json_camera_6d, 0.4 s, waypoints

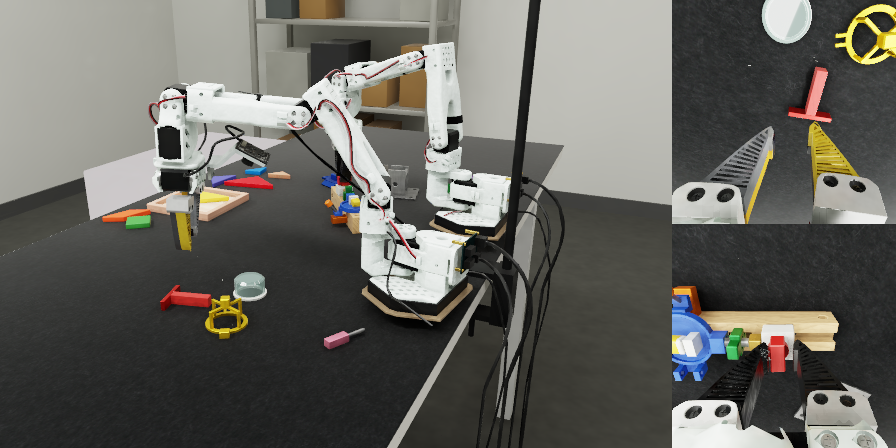R 11 -83 1034, -3 94 35, -23 -35 91, 11. L -176 12 716, -4 94 35, -4 35 -94, 19. Camera 340, 0 -94 -35
{"right": {"position": [0.011, -0.083, 1.034], "rotation": [-0.973, 0.058, -0.223, -0.229, -0.349, 0.909], "gripper": 0.011}, "left": {"position": [-0.176, 0.012, 0.716], "rotation": [0.999, 0.048, -0.023, -0.039, 0.350, -0.936], "gripper": 0.019}}

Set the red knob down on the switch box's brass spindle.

{"right": {"position": [0.011, -0.085, 1.032], "rotation": [-0.973, 0.065, -0.220, -0.229, -0.341, 0.912], "gripper": 0.026}, "left": {"position": [-0.176, 0.012, 0.716], "rotation": [0.998, 0.061, -0.020, -0.040, 0.350, -0.936], "gripper": 0.019}}
